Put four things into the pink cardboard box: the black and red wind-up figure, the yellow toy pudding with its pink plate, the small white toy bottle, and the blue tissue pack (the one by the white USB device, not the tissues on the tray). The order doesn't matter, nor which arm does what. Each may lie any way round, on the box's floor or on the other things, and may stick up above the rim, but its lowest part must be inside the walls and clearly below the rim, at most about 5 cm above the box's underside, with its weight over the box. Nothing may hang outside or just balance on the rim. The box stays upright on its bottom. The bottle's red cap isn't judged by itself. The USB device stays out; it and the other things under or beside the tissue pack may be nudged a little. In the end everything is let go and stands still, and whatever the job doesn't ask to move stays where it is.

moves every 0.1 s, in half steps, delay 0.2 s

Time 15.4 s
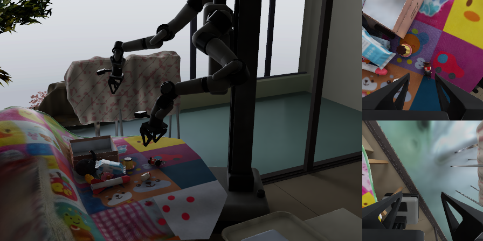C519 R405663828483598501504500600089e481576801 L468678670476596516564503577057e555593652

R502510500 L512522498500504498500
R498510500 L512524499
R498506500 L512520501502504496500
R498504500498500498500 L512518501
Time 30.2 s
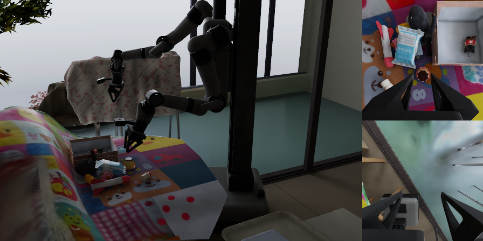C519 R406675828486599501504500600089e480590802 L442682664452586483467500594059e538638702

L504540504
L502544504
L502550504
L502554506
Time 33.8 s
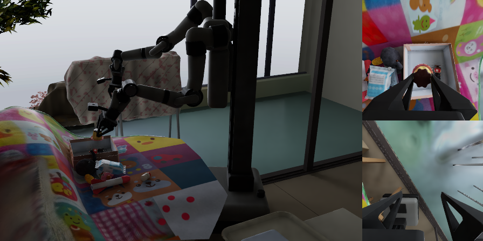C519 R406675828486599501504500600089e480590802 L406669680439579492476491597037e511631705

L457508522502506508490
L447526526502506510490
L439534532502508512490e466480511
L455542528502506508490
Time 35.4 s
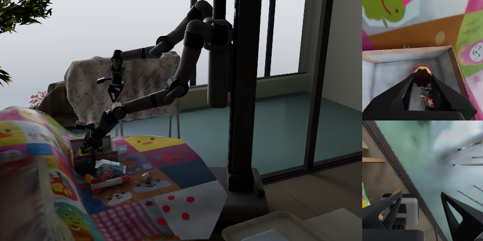C519 R406675828486599501504500600089e480590802 L388693689432573498482486597037e496621706

L494510504
L496508504500502500514
L496504502500502502514
L500504504500502500510
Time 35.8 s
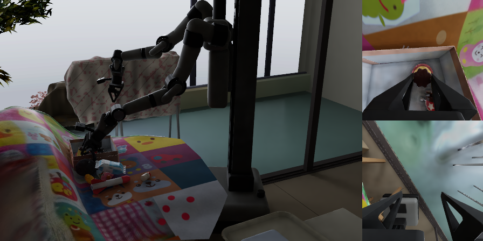C519 R406675828486599501504500600089e480590802 L387695689432573498482486597039e494619705

hold
hold
hold
hold
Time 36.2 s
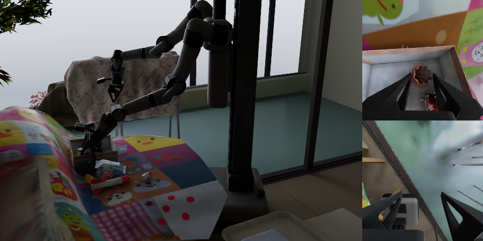C519 R406675828486599501504500600089e480590802 L387695689432573498483486598049e494619705

hold
L504466500496512496500
L508432498494524492500
L531426477492530488500
L558440454487530486500
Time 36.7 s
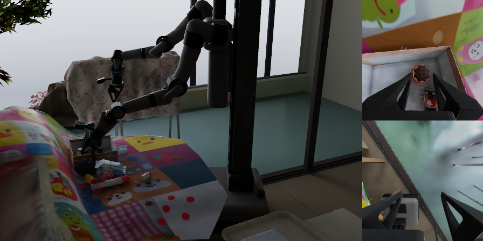C519 R406675828486599501504500600089e480590802 L388689690434575504491487599049e498621702

L570472445488524488507
L578510451492518488507
L576518459496516488500
L551510474498512492500
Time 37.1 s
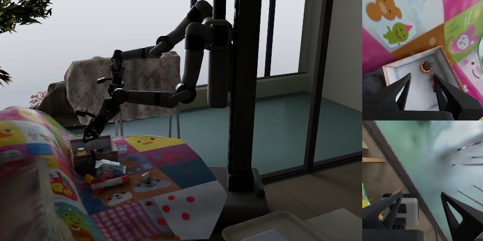C519 R406675828486599501504500600089e480590802 L398678681440579509508495600055e508626692

L545504474496512494500
L555502472498514494500
L564502459496516492500
L553514470496510490500
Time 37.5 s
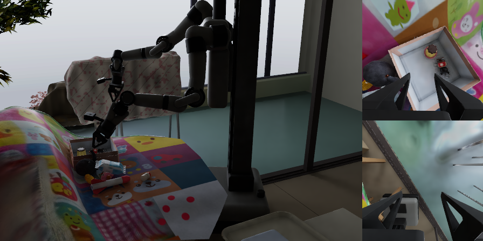C519 R406675828486599501504500600089e480590802 L408678676443581514518496598055e517627682

L551512466496510492507
L555502468498514494507
L562498453494516494500
L547506470496510494500
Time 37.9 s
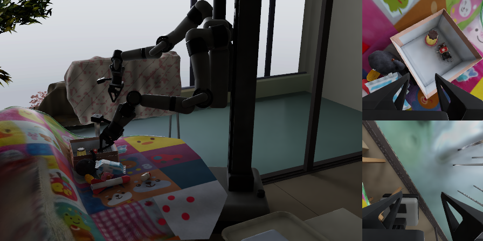C519 R406675828486599501504500600089e480590802 L419679669450585517527497596061e525626674

L545508476496512494500
L553502472498516494500
L562500455494516494500
L545504472496510496500
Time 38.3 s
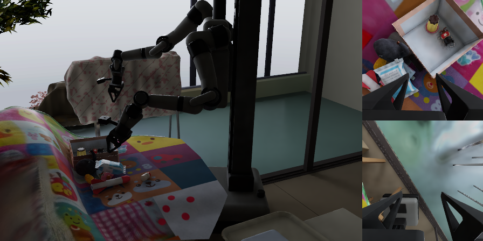C519 R406675828486599501504500600089e480590802 L429680662455587519535498594061e533623667

L545508482498512494507
L553504474498516494507
L564506457494518494500
L545510478496512496500
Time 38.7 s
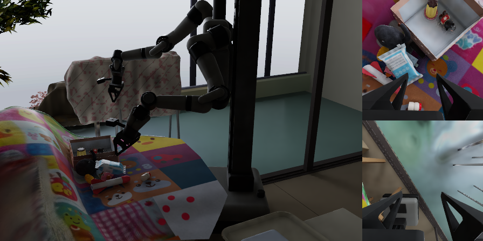C519 R406675828486599501504500600089e480590802 L439680655459589519543500590067e541620661

L547516484500510494500
L553516476500512494500
L559516464496512494500
L545518480498508496500
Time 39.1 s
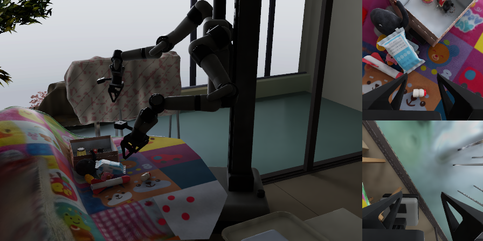C519 R406675828486599501504500600089e480590802 L449681649464591520550501587068e549617658

L537520484500506496500
L533516483500506498500
L531514479498504498500
L527516485500504498500
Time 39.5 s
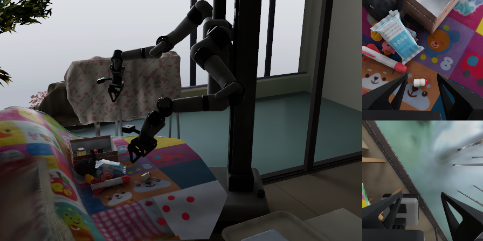C519 R406675828486599501504500600089e480590802 L457683645466592521554501584068e555615657

L522514489
L515510487498502498500
L514508491
L512506492
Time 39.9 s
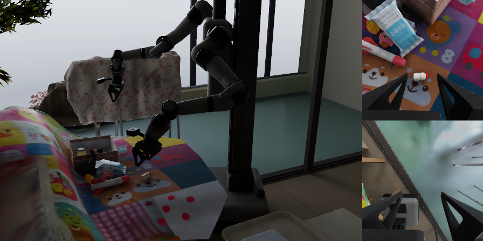C519 R406675828486599501504500600089e480590802 L461686642468592522556500583068e558615658

L514508489500504500500
L514508489
L512508492
L504504496
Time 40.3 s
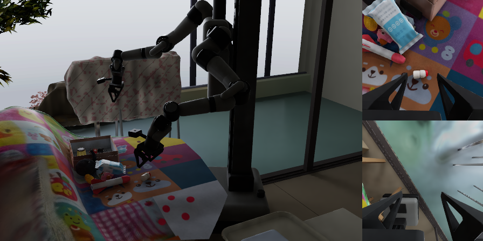C519 R406675828486599501504500600089e480590802 L463687641468592522557500582068e559614658

Le500510506
Le500510506
hold
hold
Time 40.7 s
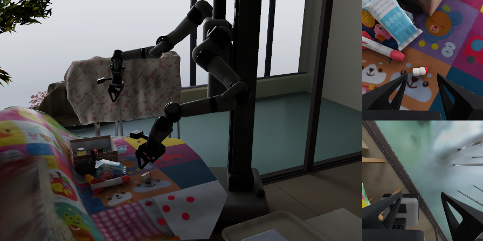C519 R406675828486599501504500600089e480590802 L465688640469593522557500582068e560615658

hold
hold
L496526494498494498500
L490550492498486498500
L492558496498490500500
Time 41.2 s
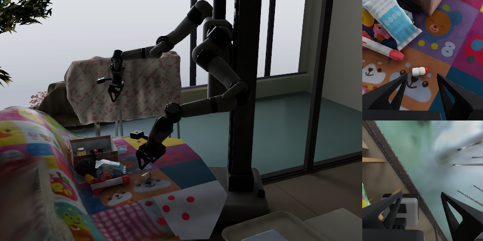C519 R406675828486599501504500600089e480590802 L464689639469593521556500583068e559615659

L498552496
L496534496498500500465
L494520502500500500465
L492508498500500502479
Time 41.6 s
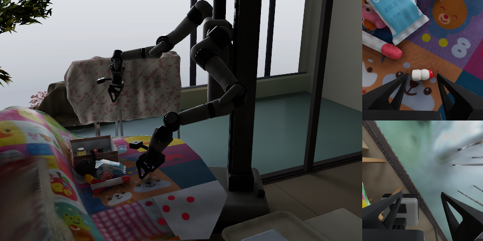C519 R406675828486599501504500600089e480590802 L465699639469593519553500585054e556617660

L496506500500500502490
L500494502500500500490
L502482502500500500490
L500458504
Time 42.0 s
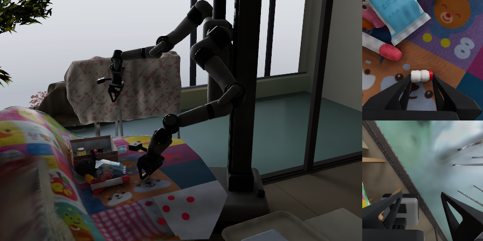C519 R406675828486599501504500600089e480590802 L463700639468593519553500585044e555617660

L502440504
L500436508
L500442512
L502470512
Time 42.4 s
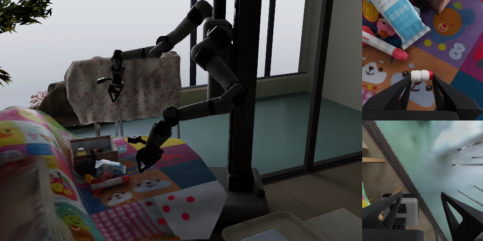C519 R406675828486599501504500600089e480590802 L462688638467592519553502585044e557616659

L504494508
L506504506
L504506506
L502504506
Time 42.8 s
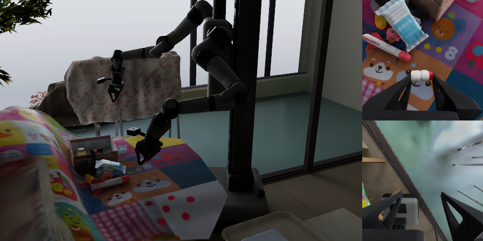C519 R406675828486599501504500600089e480590802 L462683639467593519553502585044e558615658

L502502506
L502502504
L500502504
hold
hold
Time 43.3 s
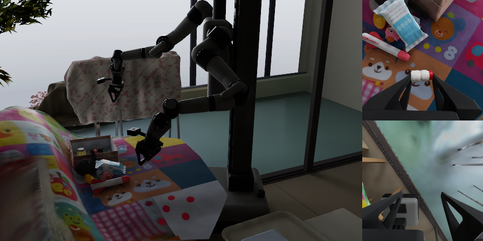C519 R406675828486599501504500600089e480590802 L462683639467593519553501585044e558615658

L475488513500494500490
L451478524500488502490
L445472524498490504490
L439468516496488506490
L439476524498486504490
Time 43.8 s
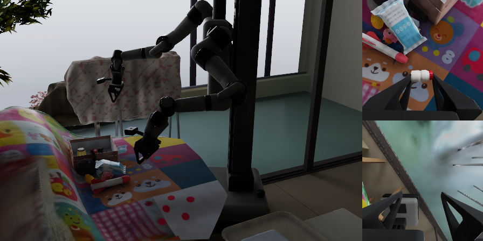C519 R406675828486599501504500600089e480590802 L457681642468593517548500588044e554616658

L431472531500486506490
L448474512498490506490
L448480512498488506490
L441488520498480504490
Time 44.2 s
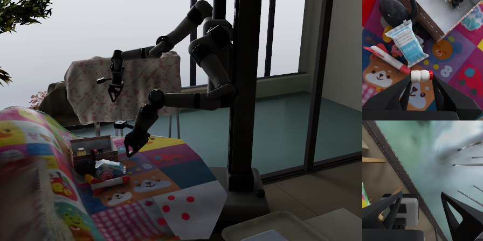C519 R406675828486599501504500600089e480590802 L446676648465592515540501592044e544617659

L435490531500478504490
L427482521498476506490
L425486523498474506490
L431496529500474506490
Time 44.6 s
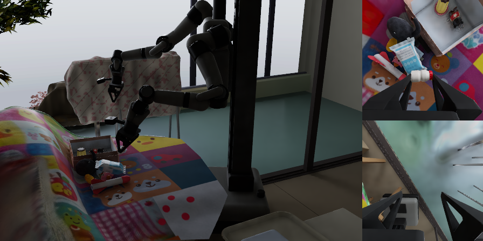C519 R406675828486599501504500600089e480590802 L435674653462592510527501596044e534620663

L431498529500474506490
L429498529498474504490
L431498533500476504490
L429496533500476504490
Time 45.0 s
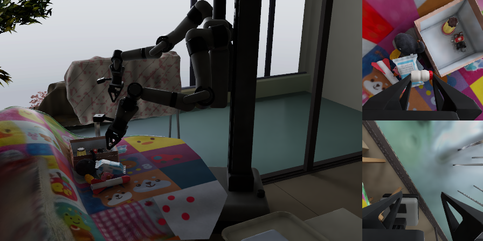C519 R406675828486599501504500600089e480590802 L422675659458591502508502600044e520624674

L429498533500474504490
L431498537500474504490
R498532500 L435504537502476506490
R498562500 L441510524500474506490
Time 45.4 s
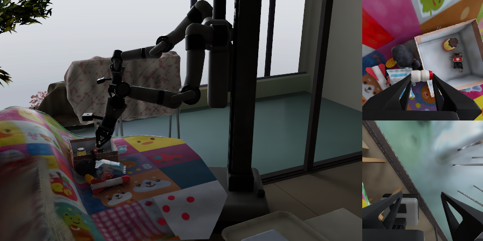C519 R406675828486599501504500600089e480591802 L410675666458591495491502600044e506625688

R500582500498500500500 L443520524498476506490
R504564494 L451546528500482504490
R502534498 L457564524500488504490
R496512498 L467568515498490502490
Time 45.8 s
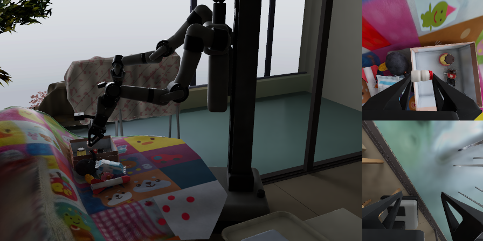C519 R406685828485599501504500600089e480597801 L399678670456589488475501597044e495625700

R496500500 L478538511498494502490
L484526507498496502490
L484522497496496504490
L490530500
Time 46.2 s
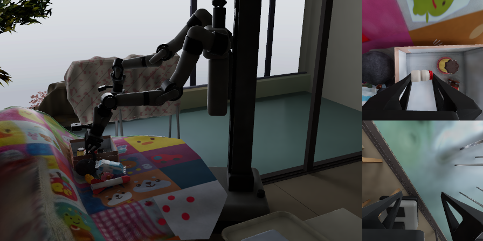C519 R406687828485599501504500600089e480600801 L395688672456589486470500595044e490624705

L494528504498496500490
L496524502
L490514500
L488506500498498504490
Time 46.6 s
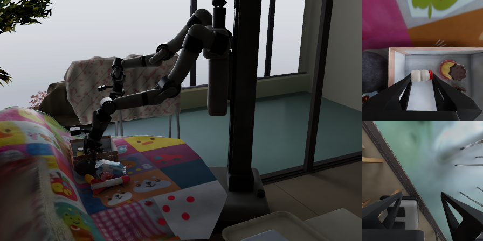C519 R406686828485599501504500600089e480600801 L395695672458589485468501595044e487621705

L492508498
L496514498
L496514500498498500490
L494504494498496502514
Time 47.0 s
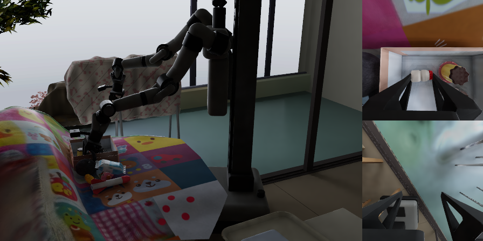C519 R406686828485599501504500600089e480600801 L394698674457589485468500595044e485618704

L494498492498498502514
L498500494498498500510
L500502496
L496498496
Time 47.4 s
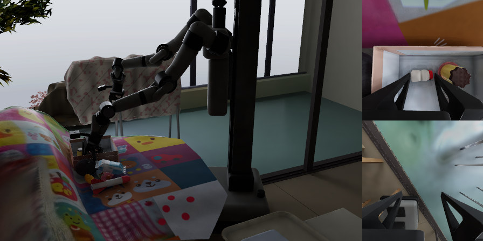C519 R406686828485599501504500600089e480600801 L394699674457589485467500594056e484615703

L496498496
Le500504508
hold
hold
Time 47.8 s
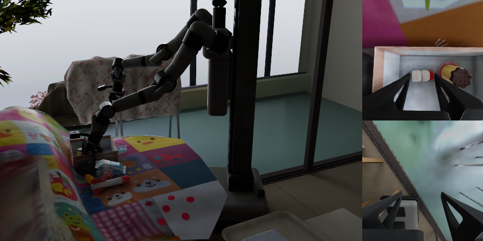C519 R406686828485599501504500600089e480600801 L393698673457589484466500594056e483615703

hold
hold
hold
R500508500 L500472502498502500500
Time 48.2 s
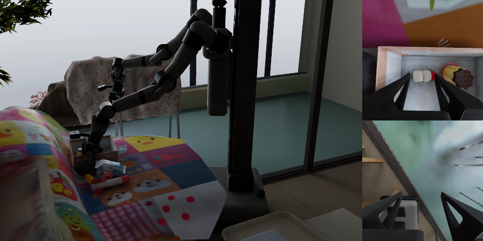C519 R406686828485599501504500600089e480601801 L394698672457589483466501594056e484616704

R500514500 L500442502498504500500
R500516500 L502448504498504502500
R502514498 L514458503498506498500
R502510500 L526456493498506496500
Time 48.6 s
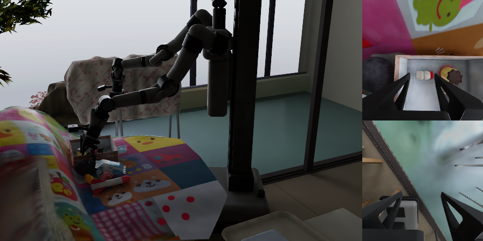C519 R405687828485599501504500600089e480601801 L391686671454587482467503594056e487622706

R502506500 L527446485498506496500
R502504500 L519464483
R502504500 L531482473494506498517
R502504500 L553492464490512496517
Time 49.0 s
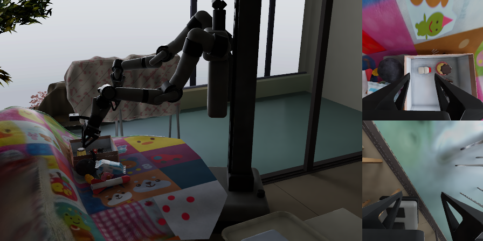C519 R406688828485599501504500600089e480602801 L394675670454587482471505595056e492629704

L568494447486514497509
L548502462492508496500
L547510468494508496515
L555512468494512498515
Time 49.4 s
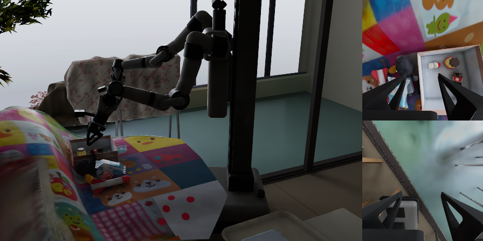C519 R406688829485599501504500600089e480602801 L404673662453586478478513597072e500635696

L562510453490512496508
L553518466494508494500
L539518478496506496500
L533516483498506498500
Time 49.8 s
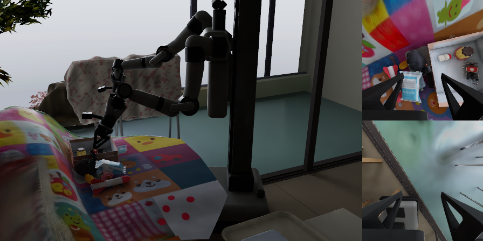C519 R406688828485599501504500600089e480602801 L413674655453585477485519597086e510638688

L529514481
L525514485500504498500
L519508487498504500500
L514504491
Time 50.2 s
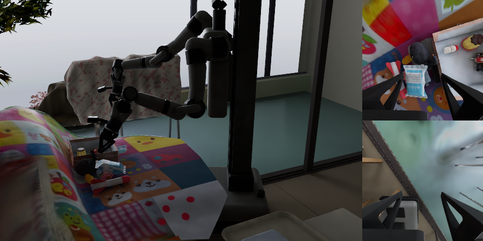C519 R406688828485599501504500600089e480602801 L418677652453585477489520597086e516640684

L514508491
L514508493
L514506493500502500500
L512504494
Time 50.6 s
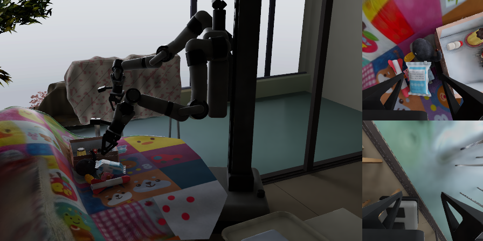C519 R406688828485599501504500600089e480602801 L421677650453585477490521597086e519641682

L510504494
L504502498
hold
hold
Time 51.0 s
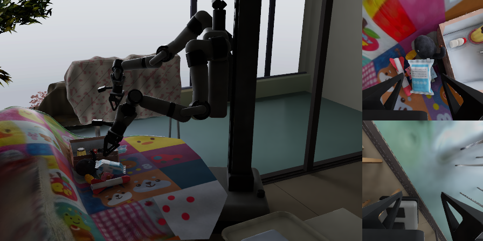C519 R406688828485599501504500600089e480602801 L422678649453585476490522597086e520641681

hold
hold
hold
hold
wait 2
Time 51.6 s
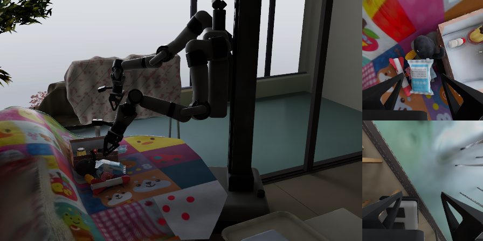C519 R406688828485599501504500600089e480602801 L422678649452585477490521597086e521641681

L504526494
L506552488
L509564484
L511562486
L505544480
L505538478502498500500
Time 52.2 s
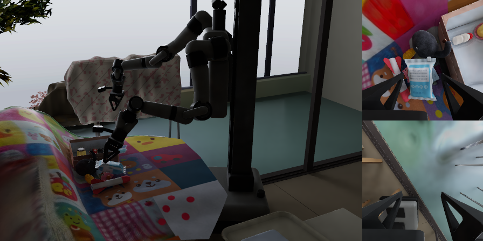C519 R406688828485599501504500600089e480602801 L423687646451585478492521598086e522642682

L503530486510498500500
L502524496518498501500
L500516504520500501500
L500510504518500501500
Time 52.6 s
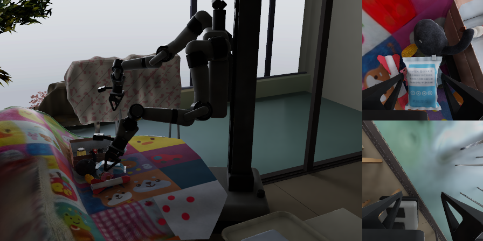C519 R406688828485599501504500600089e480602801 L424693644451586483491514599086e522642682

L502512506512500498474
L502510506506500498474
L504508504502500498485
L504506506502500498485
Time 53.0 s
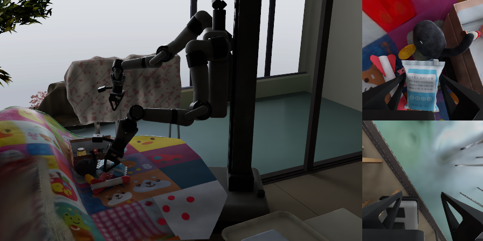C519 R406688828485599501504500600089e480602801 L422692644449586489491507599076e521641681

L504496506502500498485
L504488504
L504462502
L502442500
L504434496
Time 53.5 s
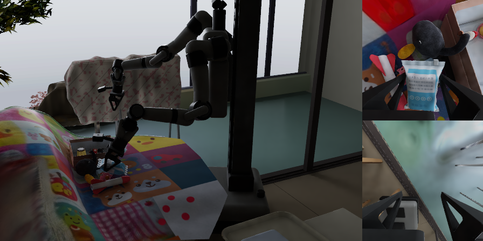C519 R406688828485599501504500600089e480602801 L424688645451586491491505599076e522641680

L504434492
L500460494
L500488496
L502504502
